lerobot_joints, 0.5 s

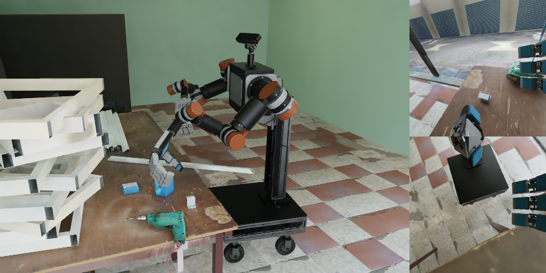R joints 162 -98 29 56 -98 51 -18, 412 -45 137, -35 -36 -87, -68 -54 50, 79, tips -101 -51 144, -124 -147 145, -98 -165 142, -69 -180 139. L joints -134 -85 -100 78 43 -67 -154, 627 639 152, -75 44 -50, 46 88 10, 104, tips -103 48 144, -135 171 142, -105 185 141, -74 197 139. Torso joints 514. Base. Head 35 36. Camera 827 2108 856, -21 -92 -34, -98 22 0
{"right_j1.pos": 162.3, "right_j2.pos": -97.6, "right_j3.pos": 28.9, "right_j4.pos": 56.2, "right_j5.pos": -97.7, "right_j6.pos": 51.1, "right_j7.pos": -17.5, "right_grip.pos": 56, "right_thumb_x.pos": -100.9, "right_thumb_y.pos": -51.3, "right_thumb_z.pos": 143.8, "right_index_x.pos": -123.8, "right_index_y.pos": -146.7, "right_index_z.pos": 144.8, "right_middle_x.pos": -97.6, "right_middle_y.pos": -165.4, "right_middle_z.pos": 142.1, "right_ring_x.pos": -68.6, "right_ring_y.pos": -179.7, "right_ring_z.pos": 139.3, "left_j1.pos": -133.7, "left_j2.pos": -84.9, "left_j3.pos": -100.5, "left_j4.pos": 78.1, "left_j5.pos": 43.1, "left_j6.pos": -66.9, "left_j7.pos": -153.7, "left_grip.pos": 71, "left_thumb_x.pos": -102.8, "left_thumb_y.pos": 48.0, "left_thumb_z.pos": 143.9, "left_index_x.pos": -134.7, "left_index_y.pos": 171.0, "left_index_z.pos": 142.2, "left_middle_x.pos": -104.6, "left_middle_y.pos": 185.2, "left_middle_z.pos": 141.1, "left_ring_x.pos": -73.6, "left_ring_y.pos": 197.4, "left_ring_z.pos": 139.2, "t1.pos": 513.6, "forward.pos": 0.0, "left.pos": 0.0, "turn_left.pos": 0.0, "pan.pos": 35.0, "tilt.pos": 36.0}

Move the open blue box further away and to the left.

{"right_j1.pos": 162.3, "right_j2.pos": -97.6, "right_j3.pos": 28.9, "right_j4.pos": 56.2, "right_j5.pos": -97.7, "right_j6.pos": 51.1, "right_j7.pos": -17.5, "right_grip.pos": 57, "right_thumb_x.pos": -101.0, "right_thumb_y.pos": -51.8, "right_thumb_z.pos": 143.6, "right_index_x.pos": -123.5, "right_index_y.pos": -146.3, "right_index_z.pos": 144.8, "right_middle_x.pos": -97.3, "right_middle_y.pos": -165.0, "right_middle_z.pos": 142.1, "right_ring_x.pos": -68.3, "right_ring_y.pos": -179.2, "right_ring_z.pos": 139.3, "left_j1.pos": -133.7, "left_j2.pos": -84.9, "left_j3.pos": -100.5, "left_j4.pos": 78.1, "left_j5.pos": 43.1, "left_j6.pos": -66.9, "left_j7.pos": -153.7, "left_grip.pos": 72, "left_thumb_x.pos": -102.6, "left_thumb_y.pos": 48.3, "left_thumb_z.pos": 143.8, "left_index_x.pos": -134.7, "left_index_y.pos": 171.0, "left_index_z.pos": 142.2, "left_middle_x.pos": -104.4, "left_middle_y.pos": 185.0, "left_middle_z.pos": 141.1, "left_ring_x.pos": -73.5, "left_ring_y.pos": 197.2, "left_ring_z.pos": 139.2, "t1.pos": 513.6, "forward.pos": 6.5, "left.pos": -24.6, "turn_left.pos": -2.2, "pan.pos": 35.0, "tilt.pos": 36.0}
